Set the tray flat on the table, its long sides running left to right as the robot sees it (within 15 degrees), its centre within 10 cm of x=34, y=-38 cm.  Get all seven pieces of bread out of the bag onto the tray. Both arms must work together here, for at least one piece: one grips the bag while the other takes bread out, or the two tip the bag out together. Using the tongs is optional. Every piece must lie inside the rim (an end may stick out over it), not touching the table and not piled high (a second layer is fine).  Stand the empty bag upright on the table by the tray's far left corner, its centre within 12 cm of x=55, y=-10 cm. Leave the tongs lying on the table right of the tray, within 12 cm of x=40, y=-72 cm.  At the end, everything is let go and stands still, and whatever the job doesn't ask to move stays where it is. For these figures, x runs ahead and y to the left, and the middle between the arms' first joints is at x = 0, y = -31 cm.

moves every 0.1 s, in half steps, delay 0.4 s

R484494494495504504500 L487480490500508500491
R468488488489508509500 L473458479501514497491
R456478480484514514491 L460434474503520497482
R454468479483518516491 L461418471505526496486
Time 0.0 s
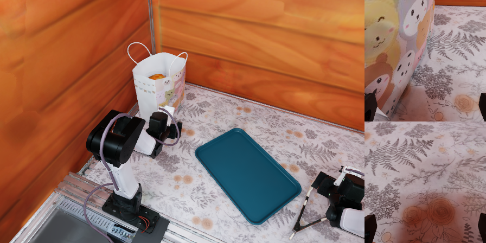C548 R644698356545550575585503447090 L490693425522541588597503475090

R459470476481522517495 L468426468499530498493
R463474470478526519494 L472436475494530501492
R461480465476528519494 L475430487493528499492
R462480462475528518500 L475420498497526499500
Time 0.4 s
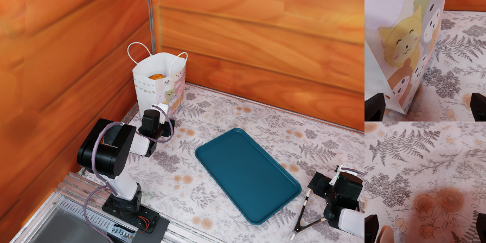C548 R637696355542556571585504447082 L482684424524538589596503473069

R461482460477528517494 L472418501497522499494
R463482460477528517494 L471418504497520499495
R462482458477528517500 L470416507497516499500
R461482460478528514494 L468414507499514498495
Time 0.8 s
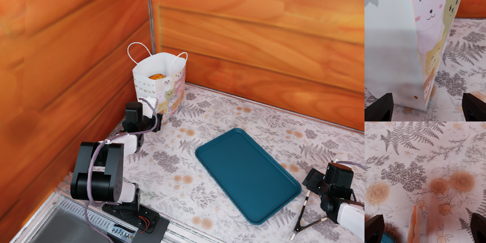C548 R628693353540567562581506441077 L473675423530540586594501467061

R460488459478528514494 L467420510497512499495
R460494459477528512500 L464426513496512500500
R462502458475528513494 L464430518493512499500
R462508458473528514494 L465430520491510500500
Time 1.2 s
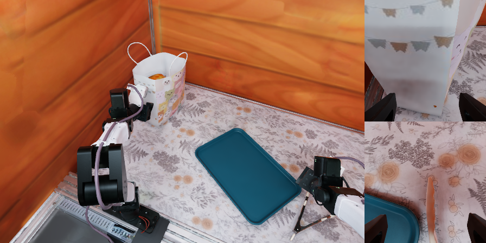C548 R621691350538576553576506436070 L466664425532541585593501464055

R462508458473528512500 L467430519491510500500
R460508459473526512494 L474430525489508500490
R459508461475524513494 L479438527486508502490
R463508461477522512500 L487448525486508502495
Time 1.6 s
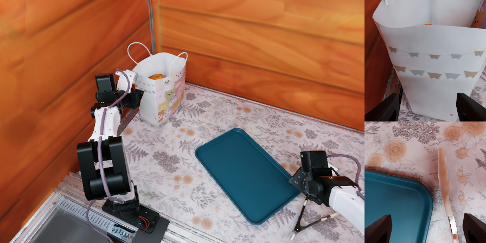C548 R611691347534585541570506428061 L456651431532542585593501464052

R469508463481520511500 L490460517485506500500
R474504470482518508495 L497474512485504500500
R479502472484514507495 L501478513485504500500
R483500477485512506500 L503482512487502501500
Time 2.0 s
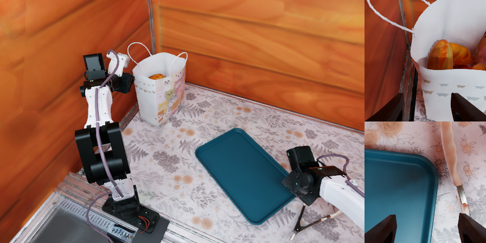C548 R604693344531590530563504422055 L451640438531546583593502463042

R486498478486510504500 L504484509488502503500
R487498480488508503500 L506488508490502502500
R488496481489508500500 L508486508491502504500
R490496482489506500500 L506486508493502503500
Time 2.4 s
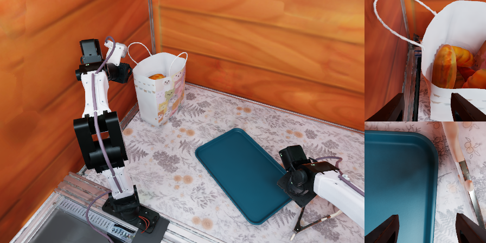C548 R600695341528593523558503419051 L449636442531552580593500463042

R490498482487506501500 L506484508493502503500
R493496484489506500500 L505486507495502502500
R495496485489506500500 L507488501
R498494486491504500500 L507492497
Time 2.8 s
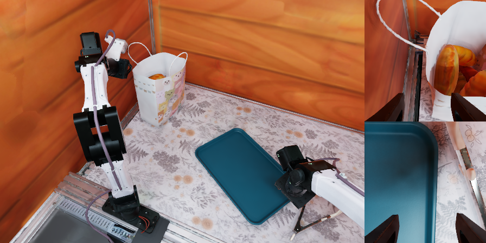C548 R598695340527594521556502417051 L449635444531555578593500463042

R501492487493504499500 L507490497
R501492487492502497500 L506488499
R503492486492502497500 L506486499
R501494488492502497500 L506488499
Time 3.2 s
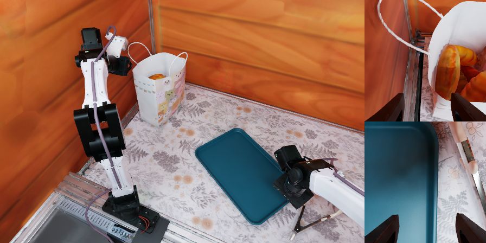C548 R597696340526595519555502416051 L449635445530558576593499464042

R504498489494502496500 L505494498
R503500492 L504498498
R504500494
R504498498
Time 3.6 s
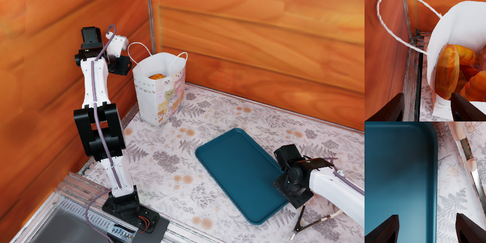C548 R597695340526595517554501416051 L449634445530558576593500464042

R503498503
R503498503
R503498503
R503498503
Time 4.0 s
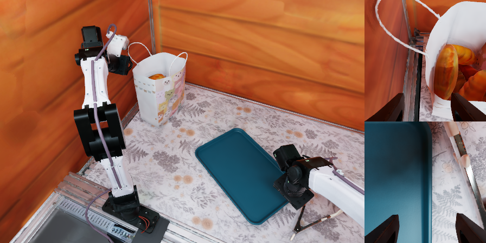C548 R596695338526595515554498416051 L449634445530558576593500463042

hold
hold
hold
hold
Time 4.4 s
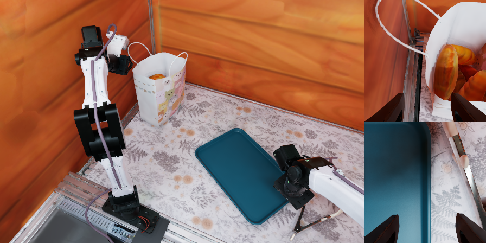C548 R597695338527595514554498416051 L449634445530558576593500463042

R498512501496500511500 L503506512491502500495
R498524501490500517500 L506514524483502501495
R494538501484498529494 L512528536472504501495
R492546501479496537494 L515546535462504503500
R485552505481494541492 L515566535458502503500
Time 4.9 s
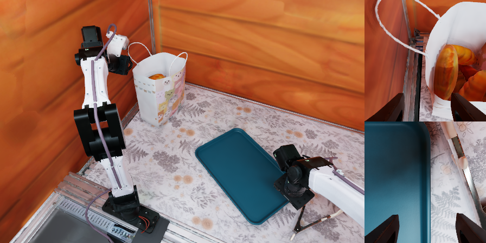C548 R597695338527595515554497416051 L449633445530558575593500463040

R479558507482494545495 L516582532454498505500
R477542508491492534500 L508572509463496505500
R479538511497492528500 L508566503469496505500
R479536511503492521500 L504558498476494504500
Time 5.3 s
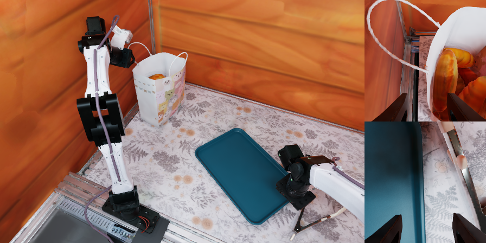C548 R599700337519598504551494414044 L452634454533564569591496459035

R484540509503494516500 L502544505483494505495
R488540503501496513500 L503544507485494505495
R491532495499498512482 L499532503488494503480
R492524492499498512482 L493520499490494502482
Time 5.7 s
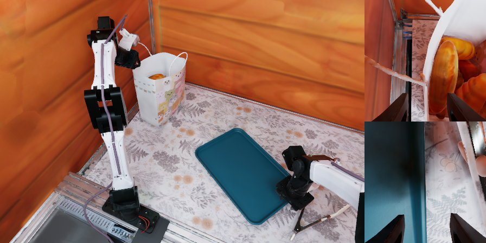C548 R597707337507600498553495416041 L455644459534575557590491458035

R493518490499498512491 L490512498493492503491
R493518488498498510500 L492510497495494502500
R493516488498498510500 L492512497495494502500
R493516488498498510500 L492512497495494502500
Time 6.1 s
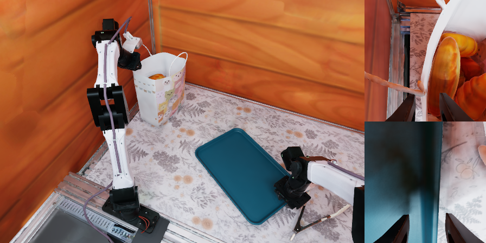C548 R597710339505600499554496416024 L457648460533577554590490458014

R493512490497498508477 L494512496494494501486
R496508495500498504477 L496512495496496500486
R496504500500498504490 L498510496
R497504499501498502489 L498510496
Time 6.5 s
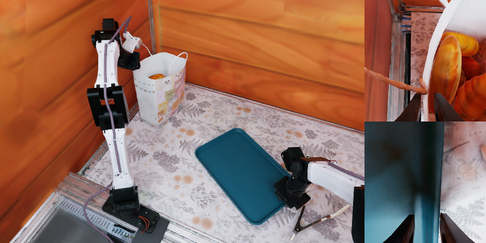C548 R597711339504600499554497416023 L456648460533577554591491459013

R497504499501498502489 L498510496
R497504499 L498510496
R497504499 L498510496
R497504499 L498508496
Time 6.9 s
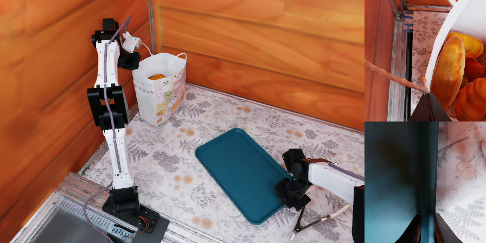C548 R596711338502600498554498416012 L456648460532578554591491460001

R500492500500494500490 L505492491
R502480504500490500490 L511476484
R507480510500482500490 L524454470
R510482518500474500490 L539436459
R509482516498476501490 L539438463
R509486516498474501490 L551434456505500496499
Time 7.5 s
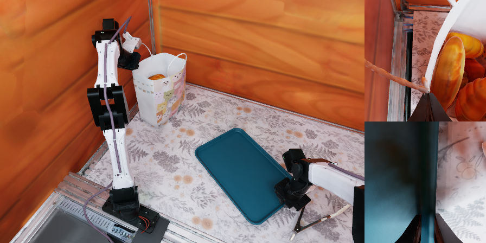C548 R596711338502600498554498416012 L456648460531578554591491461001

R511486515496470500490 L558432448509498496499
R511488515496466500490 L568424435511498495499
R512488517496464500490 L577422422513500494499
R514488511495462498490 L577422427516500493499
